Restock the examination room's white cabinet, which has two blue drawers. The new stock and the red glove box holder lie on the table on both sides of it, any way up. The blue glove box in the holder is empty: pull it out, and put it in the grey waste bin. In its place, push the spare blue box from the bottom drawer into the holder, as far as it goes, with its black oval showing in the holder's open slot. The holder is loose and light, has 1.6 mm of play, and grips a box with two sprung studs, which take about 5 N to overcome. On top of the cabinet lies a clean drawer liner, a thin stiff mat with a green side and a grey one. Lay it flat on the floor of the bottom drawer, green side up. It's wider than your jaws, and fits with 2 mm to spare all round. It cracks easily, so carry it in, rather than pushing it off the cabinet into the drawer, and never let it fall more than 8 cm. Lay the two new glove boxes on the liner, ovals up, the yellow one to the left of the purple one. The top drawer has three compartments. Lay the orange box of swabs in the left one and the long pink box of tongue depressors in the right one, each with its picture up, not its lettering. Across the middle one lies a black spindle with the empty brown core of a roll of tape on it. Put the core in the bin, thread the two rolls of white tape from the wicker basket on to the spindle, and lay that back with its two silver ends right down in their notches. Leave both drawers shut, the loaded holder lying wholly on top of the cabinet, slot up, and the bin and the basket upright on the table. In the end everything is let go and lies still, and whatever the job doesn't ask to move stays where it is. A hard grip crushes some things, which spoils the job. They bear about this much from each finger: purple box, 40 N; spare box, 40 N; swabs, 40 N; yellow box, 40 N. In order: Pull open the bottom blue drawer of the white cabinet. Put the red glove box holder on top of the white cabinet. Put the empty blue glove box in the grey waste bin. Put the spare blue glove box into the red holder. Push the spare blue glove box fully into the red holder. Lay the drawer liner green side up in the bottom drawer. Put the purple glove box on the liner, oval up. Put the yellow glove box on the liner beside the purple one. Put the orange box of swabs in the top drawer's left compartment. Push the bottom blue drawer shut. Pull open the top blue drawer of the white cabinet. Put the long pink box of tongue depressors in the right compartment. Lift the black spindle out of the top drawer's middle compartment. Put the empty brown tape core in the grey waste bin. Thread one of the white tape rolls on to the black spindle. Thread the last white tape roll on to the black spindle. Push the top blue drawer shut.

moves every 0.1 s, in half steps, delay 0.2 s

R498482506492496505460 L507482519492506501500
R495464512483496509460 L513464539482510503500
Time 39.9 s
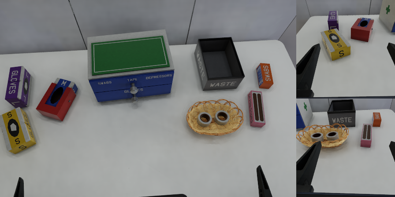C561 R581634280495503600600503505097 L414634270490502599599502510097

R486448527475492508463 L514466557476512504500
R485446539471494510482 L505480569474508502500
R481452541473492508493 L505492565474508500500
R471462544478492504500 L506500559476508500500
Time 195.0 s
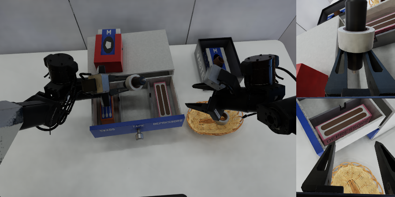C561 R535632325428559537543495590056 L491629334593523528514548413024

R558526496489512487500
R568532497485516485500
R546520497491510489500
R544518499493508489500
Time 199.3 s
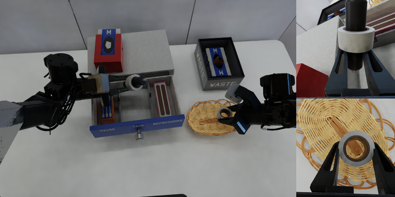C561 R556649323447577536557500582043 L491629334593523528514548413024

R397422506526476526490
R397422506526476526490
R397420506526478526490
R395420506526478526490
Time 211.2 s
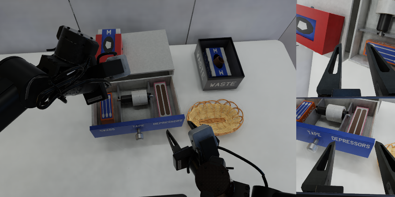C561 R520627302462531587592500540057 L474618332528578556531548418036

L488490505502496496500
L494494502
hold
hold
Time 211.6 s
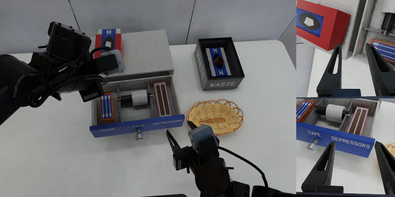C561 R520627302462531587592500540057 L472616333529576558534548419036

hold
R492514501494506500500
R486530503486512497500
R474550504479518490500
R467558506475522490500
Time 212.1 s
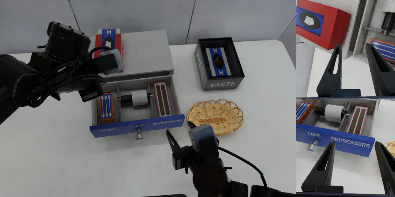C561 R520629302466535587593503536057 L472616333529576558534548419036

R464560505475520488500
R467558506477520488500
R473544514483516491500
R478532522488510493500
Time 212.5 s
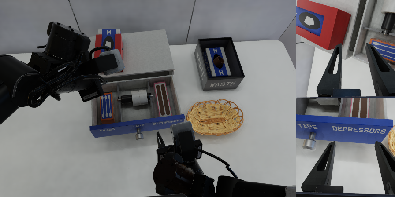C561 R514640303482552584598503519057 L472616333529576558534548419036

R486516533494504498500
R491508541
R492504558
R491502572
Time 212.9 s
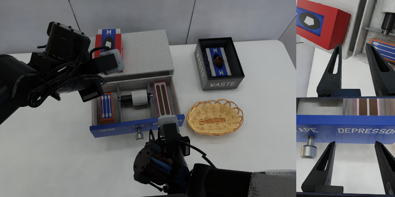C561 R511644308487556582599500516057 L472616333529576558534548419036

R494502552
R494502552
R491502564
R492500554
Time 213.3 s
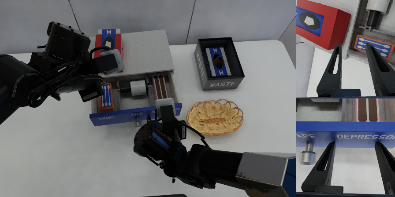C561 R509644318487557581599500516057 L472616333529576558534548419036

R492500556
R491502566
R492500556
R492500556
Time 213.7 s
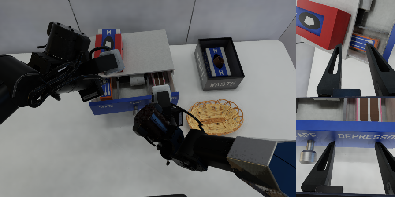C561 R507644331487557581599500516057 L472616333529576558534548419036

R491502564
R491500564
R495500546
R496500530
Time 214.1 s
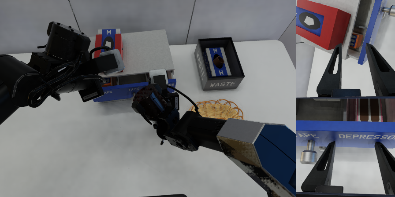C561 R506644340487557581599501516057 L472616333529576558534548419036

R496500526
R498500524
R498500524
R499500518
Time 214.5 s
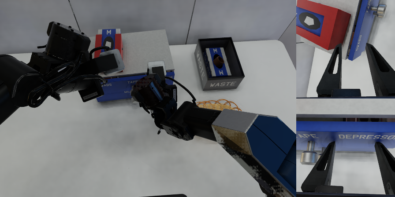C561 R505644344487557581599500516057 L472616333529576558534548419036

R499500510
R503500486
R507500464
R514496447502496500500
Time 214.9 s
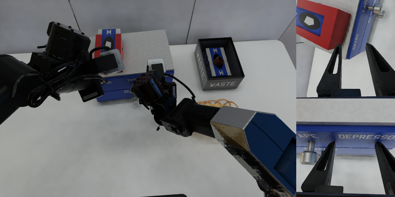C561 R506644344487557581599501515057 L472616333529576558534548419036

R515490437506490500500
R524482442512486503500
R526482448512482503500
R525484458510484503500
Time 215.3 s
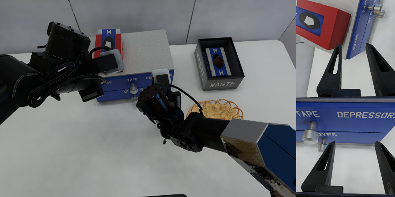C561 R509641334481552583598501522057 L472616333529576558534548419036

R522488468508486503500
R518490475508488503500
R515492481506490500500
R513494485506492500500
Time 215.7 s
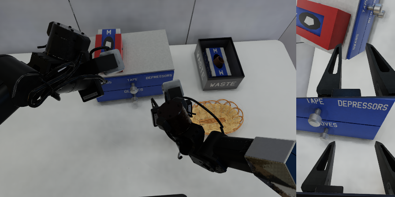C561 R513638328472546584595501531057 L472616333529576558534548419036

R511494487504494502500
R509494487504492502500
R509494489504492500500
R511496491504494500500
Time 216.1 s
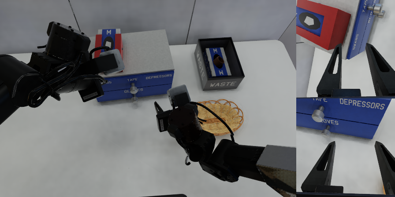C561 R514637325467543584593501536057 L472616333529576558534548419036

R509496493
R506500494
hold
hold
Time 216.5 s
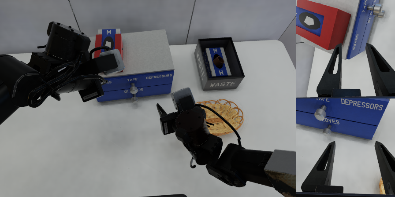C561 R515636324465541584593500538057 L472616333529576558534548419036

hold
hold
hold
hold
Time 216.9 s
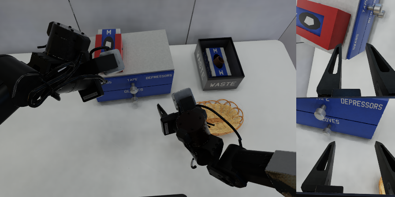C561 R516636324465541584592500538057 L472616333529576558534548419036

hold
hold
hold
hold
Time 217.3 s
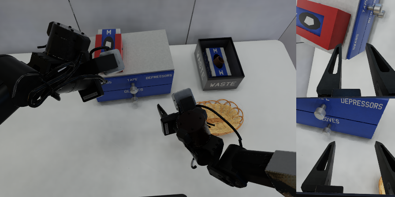C561 R516636324465541584592500538057 L472616333529576558534548419036

hold
hold
hold
hold
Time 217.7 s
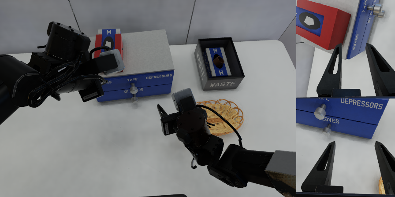C561 R516636324465541584592500538057 L472616333529576558534548419036

done
